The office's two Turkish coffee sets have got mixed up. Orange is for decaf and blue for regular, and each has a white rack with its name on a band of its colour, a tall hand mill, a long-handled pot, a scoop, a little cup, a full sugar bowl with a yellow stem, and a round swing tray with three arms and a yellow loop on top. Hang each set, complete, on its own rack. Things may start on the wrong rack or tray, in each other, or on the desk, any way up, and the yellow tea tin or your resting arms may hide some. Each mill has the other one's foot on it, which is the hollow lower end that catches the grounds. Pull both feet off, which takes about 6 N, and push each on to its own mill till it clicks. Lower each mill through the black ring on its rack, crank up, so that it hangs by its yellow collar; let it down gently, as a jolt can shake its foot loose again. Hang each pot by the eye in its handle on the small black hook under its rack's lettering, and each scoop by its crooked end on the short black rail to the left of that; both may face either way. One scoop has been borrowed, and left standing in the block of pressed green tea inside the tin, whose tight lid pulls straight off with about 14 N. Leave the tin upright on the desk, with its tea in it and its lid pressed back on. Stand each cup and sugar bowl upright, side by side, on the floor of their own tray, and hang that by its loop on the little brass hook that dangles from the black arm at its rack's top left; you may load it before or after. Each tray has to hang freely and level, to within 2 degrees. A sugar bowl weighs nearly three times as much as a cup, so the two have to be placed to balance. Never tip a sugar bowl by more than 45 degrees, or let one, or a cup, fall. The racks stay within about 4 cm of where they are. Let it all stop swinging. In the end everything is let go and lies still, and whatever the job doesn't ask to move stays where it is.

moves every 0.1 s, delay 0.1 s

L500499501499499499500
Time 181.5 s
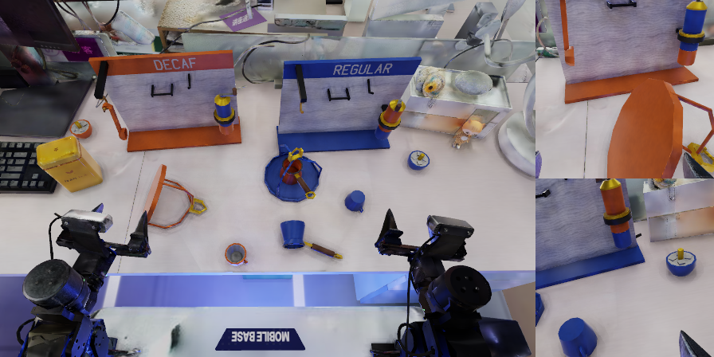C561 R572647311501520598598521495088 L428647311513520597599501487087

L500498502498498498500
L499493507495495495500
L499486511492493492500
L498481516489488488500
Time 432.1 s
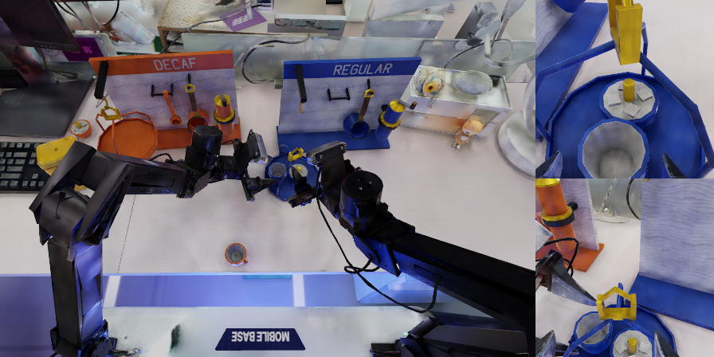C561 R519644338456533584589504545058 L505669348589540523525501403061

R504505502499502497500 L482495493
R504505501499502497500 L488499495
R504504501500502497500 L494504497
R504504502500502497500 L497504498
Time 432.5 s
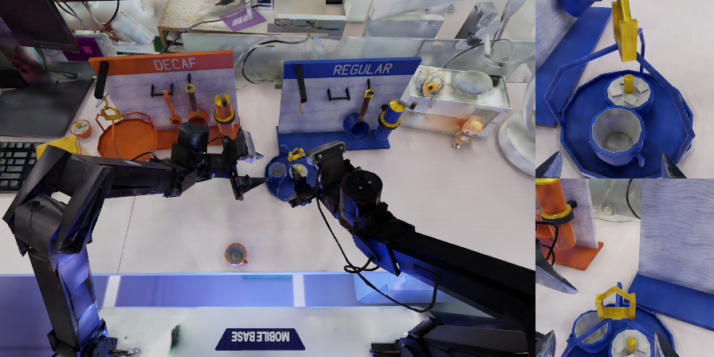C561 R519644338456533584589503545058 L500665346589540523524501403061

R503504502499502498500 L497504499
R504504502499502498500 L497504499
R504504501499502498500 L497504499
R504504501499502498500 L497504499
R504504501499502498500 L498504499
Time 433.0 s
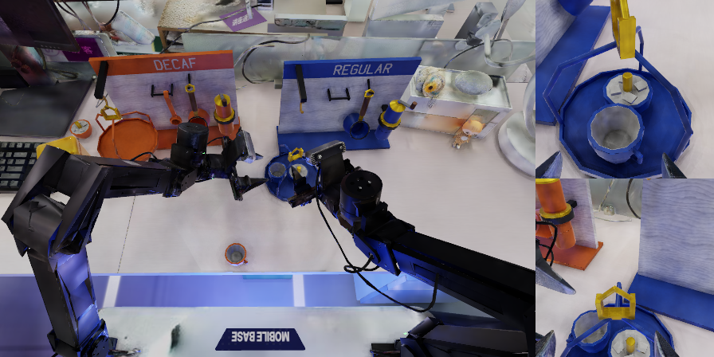C561 R519644339456534584589503545058 L500665346589540523524501403061

R503504501499502498500 L498503499
R504504502499502498500 L499503499
R503503502 L499503499
R503502501 L498503499
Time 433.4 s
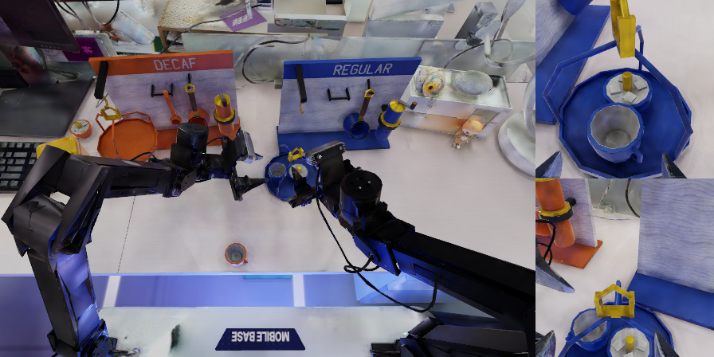C561 R519645338457534583589503545058 L500665346589540523524501403061

R503503501 L498503499
R503503501 L499503499
R503502501 L499503499
R503502502 L498503499
R503502502 L498503499
R503502501 L499503499
R503502501 L499503499
R503502501 L499503499
R502502501 L499503500
R503502501 L498503500
R503502501 L499503499
R502502501 L499503500
R502502501 L499502500
R503502501 L499502500
R502504504 L499502500
R500505506 L499502500
R497509512 L499502500
R495510517 L499502500
R497507513
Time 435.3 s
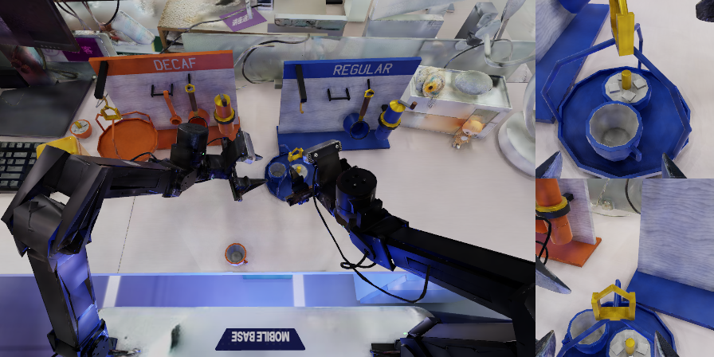C561 R518648341457536583589502545058 L500665346589540522524500403061

R497504512
R497505514
R496506513
R497505510
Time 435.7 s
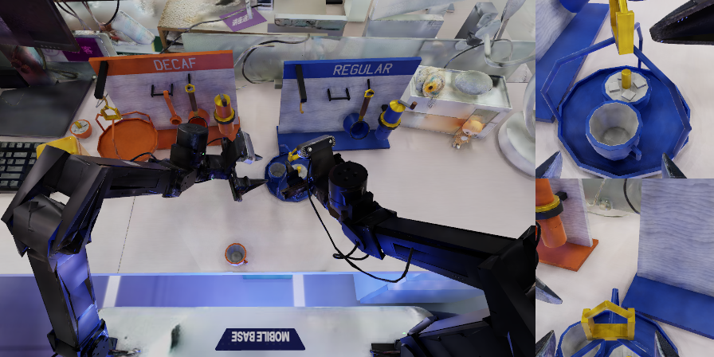C561 R516650346458535583590503544058 L500666346589541522524500403061

R498503509
R499503508
R499503508
R499503508
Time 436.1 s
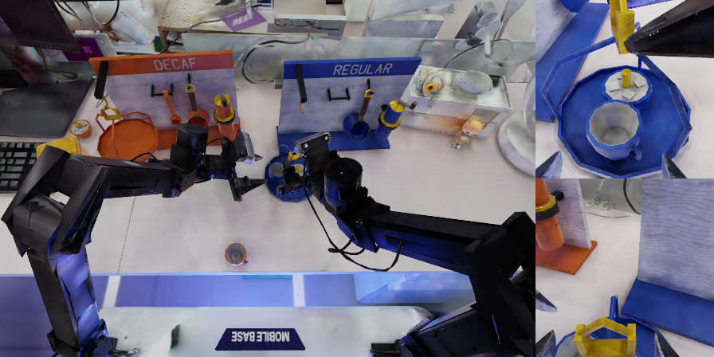C561 R515651348458535583590503544058 L499666346589541522524500403061

R499503507
R499503506
R500502504
R501501502
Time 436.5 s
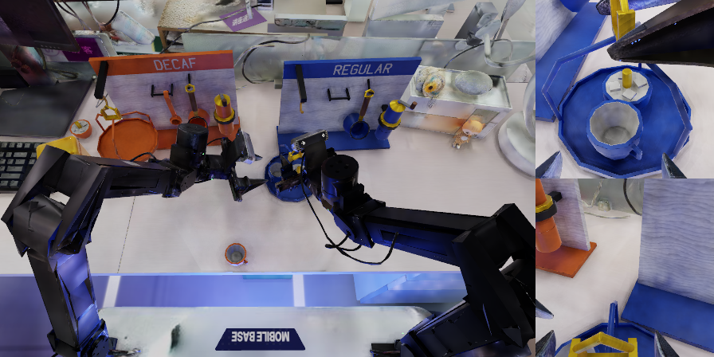C561 R514652350458535583590503544058 L499666346589541523525500403061

R502501502501501499461
R502501501501501499461
R502501501501501499475
R501502501501501499487
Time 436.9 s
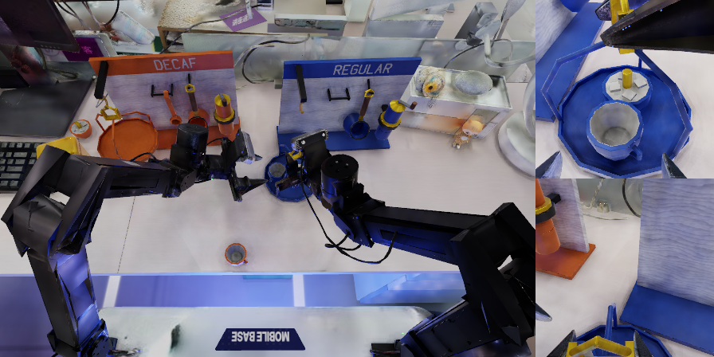C561 R514652351458535584590502544033 L499666346589541523525500403061

R501502501500501499487
R501501501500501499487
R501502500
R501502500
R501502500
R502502500
R501502500
R501502500
R501502500
R501502500
R501502501
R501502501
R501502500
R501502500
R501502501
R502502501
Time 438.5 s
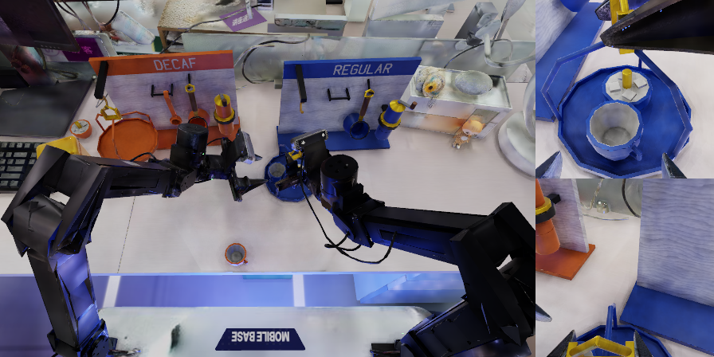C561 R514652351458534584590502544033 L499666346589541523525500403061

R501502500
R501502500
R501502501
R501502501
R501502500
R501502500
R501502501
R501502501
R501502500
R501502500
R501502501
R501499501 L496498498500499500500
R501497501501500499490 L492497496500497500500
R501489501 L479489491500490500500
R501481502502501500490 L468482488501485500500
R501473502502502501490 L460477487501481500500
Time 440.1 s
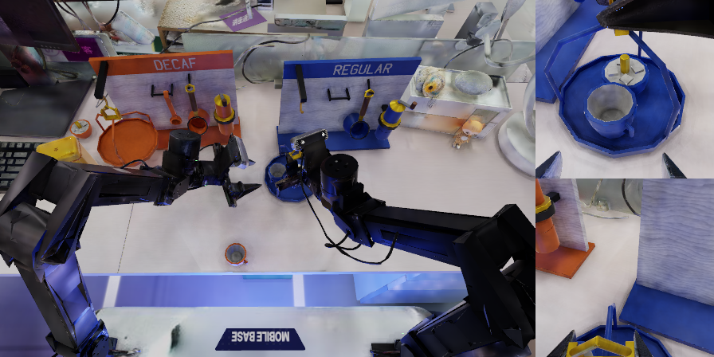C561 R514651350459536584590502544033 L494665342586543528531499405061

R500466504503504502490 L458477486501479500500
R501462505503509503490 L467482489500484500500
R503464506502514503490 L478487494500489500500
R506466506502518502490 L489495498500494500500
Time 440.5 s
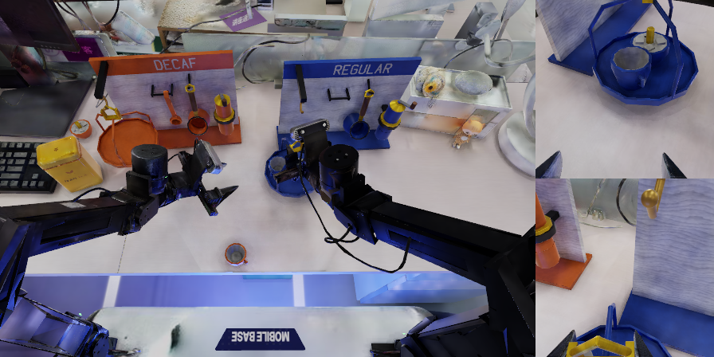C561 R514643351464537586592501538033 L480657337577543547551501414061

R509466507502521502490 L496499499
R509467507503520503490
R509469507503518503490 L500498502
R508476505502513503490 L500498501
